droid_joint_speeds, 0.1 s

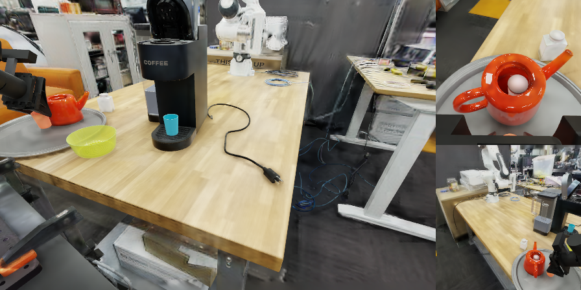R joints 48 118 64 14 13 12, 355 345 59, 67 40 -62, 50 -87 -1, 35. Camera 130 -445 323, 73 46 -51, 54 -84 2

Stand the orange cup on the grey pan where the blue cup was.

[0.01, 0.00, 0.01, 0.03, 0.04, -0.02, 0.60]
